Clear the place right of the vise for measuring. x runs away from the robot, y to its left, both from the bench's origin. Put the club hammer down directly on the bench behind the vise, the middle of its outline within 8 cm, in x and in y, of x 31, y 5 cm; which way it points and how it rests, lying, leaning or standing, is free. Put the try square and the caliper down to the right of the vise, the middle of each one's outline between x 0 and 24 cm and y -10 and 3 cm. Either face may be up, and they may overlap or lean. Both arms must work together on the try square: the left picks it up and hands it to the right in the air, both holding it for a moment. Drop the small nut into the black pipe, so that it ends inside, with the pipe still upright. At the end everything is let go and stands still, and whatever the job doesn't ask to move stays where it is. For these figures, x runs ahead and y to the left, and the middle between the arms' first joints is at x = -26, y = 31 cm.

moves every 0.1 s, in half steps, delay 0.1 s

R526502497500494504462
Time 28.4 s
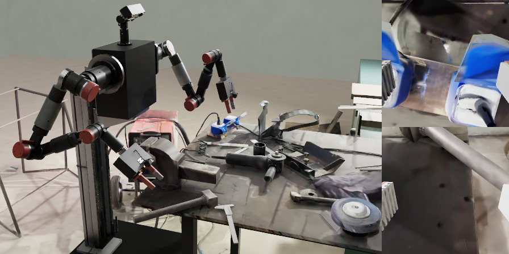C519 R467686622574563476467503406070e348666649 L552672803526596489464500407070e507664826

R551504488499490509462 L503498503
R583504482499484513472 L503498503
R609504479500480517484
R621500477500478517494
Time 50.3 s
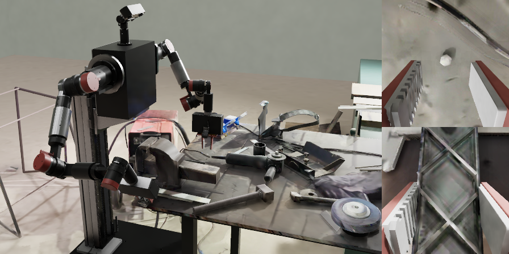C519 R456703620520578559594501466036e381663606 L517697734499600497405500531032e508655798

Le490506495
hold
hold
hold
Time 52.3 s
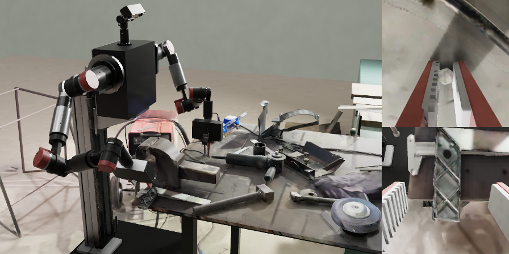C519 R454683613521578559594501466056e385657599 L517706735499600497405500531009e500661798

hold
hold
hold
L500474500500498500491
L500448500498496501491
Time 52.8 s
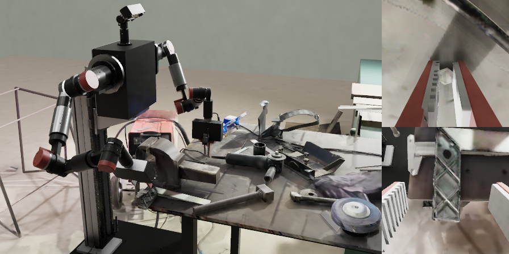C519 R454683613521578559594501466056e385657599 L517705735499600497405500531009e500661797

L512418493490480497491
L522398490484464497491
L553410476482462496491
L581426466482460496491
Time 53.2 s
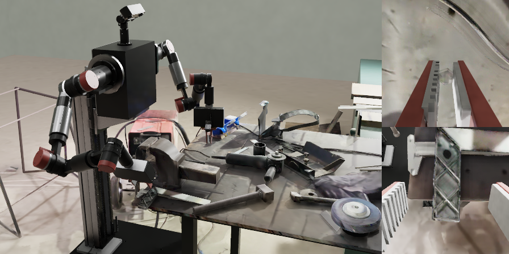C519 R454683613521578559594501466056e385657599 L521688733501599489401503513009e502657793

L601450461482458496491
L612472457480458497491
L614482456480458497491
L614484456481458494491
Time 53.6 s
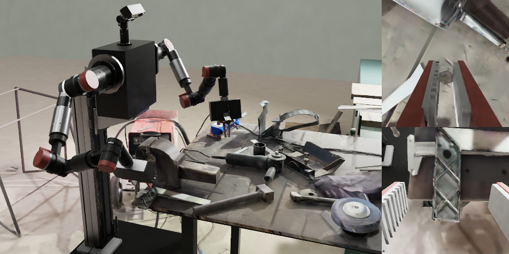C519 R454683613521578559594501466056e385657599 L543679724509597477402505481009e507649789

L614486456482458496491
L612488457482460496491
L595496463483466495491
L580506468486470497491
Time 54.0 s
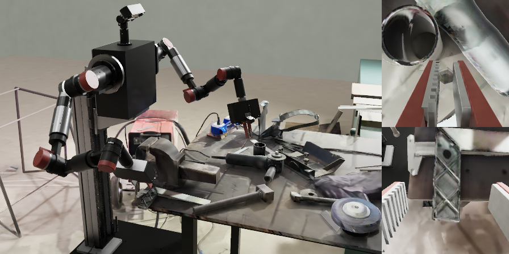C519 R454683613521578559594501466056e385657599 L567677715521593468413503451009e511642786

L547520483491478499491
L519528493493486498491
L506518498497494499491
L500506500
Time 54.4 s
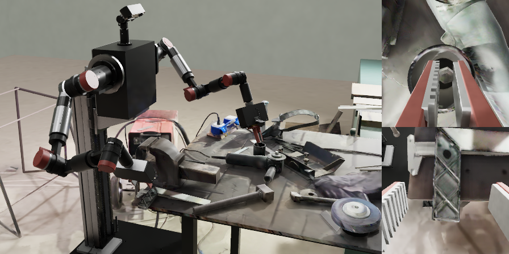C519 R454683613521578559594501466056e385657599 L576681712527590466421500439009e512641785

hold
hold
hold
hold
L500500500500500500527
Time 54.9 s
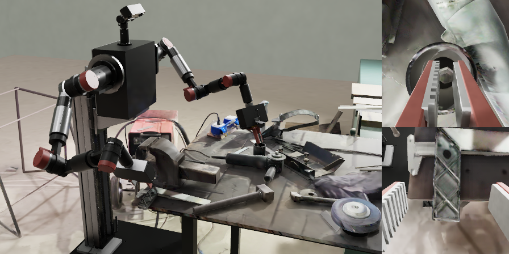C519 R454683613521578559594501466056e385657599 L576681712527590466421500439009e512641785

L500500500500500500527
L500500500500500500520
L500500500500500500508
hold
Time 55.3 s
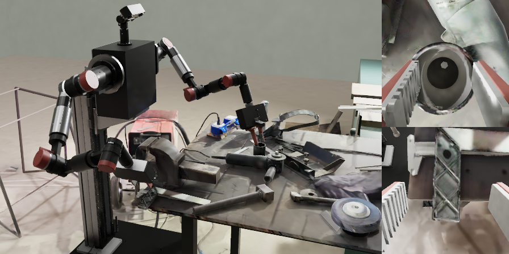C519 R454683613521578559594501466056e385657599 L576681712527590466421500439035e512641785

hold
L499478503
L498456505
L496438506
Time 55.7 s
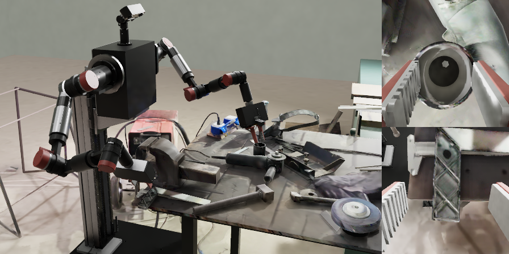C519 R454683613521578559594501466056e385657599 L576678712527590466421501439035e512640785

L495428508
L496440506
L497456503
L496478501
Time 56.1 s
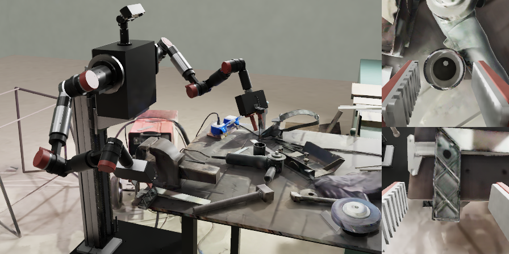C519 R454683613521578559594501466056e385657599 L575665714527590466421501439035e514635784

L500494500
hold
hold
hold
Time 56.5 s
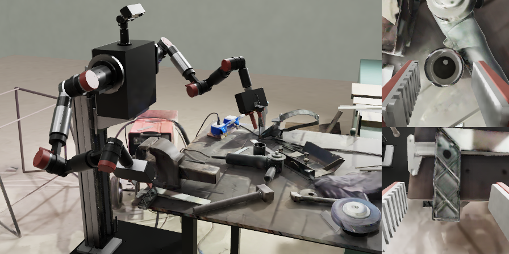C519 R454683613521578559594501466056e385657599 L575664714527590466421501439035e515634783

hold
hold
hold
hold
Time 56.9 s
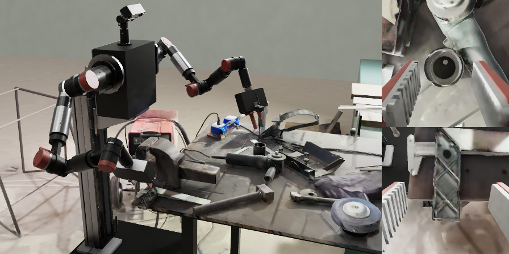C519 R454683613521578559594501466056e385657599 L575664714527590466421501439035e515634783

hold
hold
hold
hold
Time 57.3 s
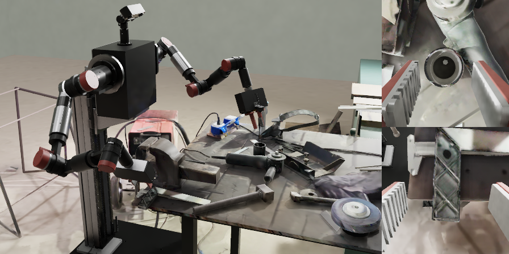C519 R454683613521578559594501466056e385657599 L575664714527590466421501439035e515634783

hold
hold
hold
hold
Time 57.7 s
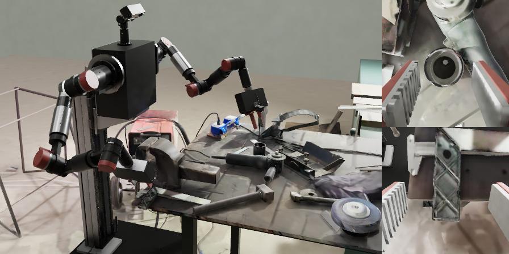C519 R454683613521578559594501466056e385657599 L575664714527590466421501439035e515634783

done
